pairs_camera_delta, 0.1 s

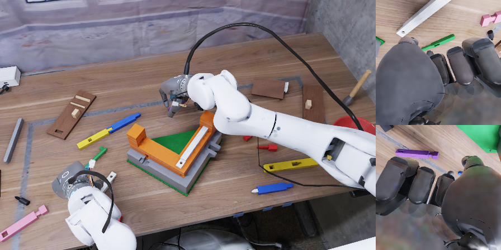R -61 -48 930, -13 58 80, 21 81 -56, 25, tips -31 -140 247, -30 -176 249, -8 -135 151, 11 -139 143, 32 -146 135. L -272 155 846, 9 33 94, -89 -39 23, 26, tips -21 149 240, -20 183 240, 0 141 147, 18 145 139, 35 150 128. Camera 883, 0 -56 -83

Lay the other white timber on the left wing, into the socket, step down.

R: position x=+0 y=+0 z=+0 rotation rx=+0.1 ry=+0.0 rz=+0.0 grip=-1 | L: position x=+1 y=+7 z=+5 rotation rx=-0.9 ry=+0.3 rz=-0.8 grip=-1 thumb thumb_x=+0 thumb_y=+0 thumb_z=+0 index index_x=+0 index_y=+0 index_z=+0
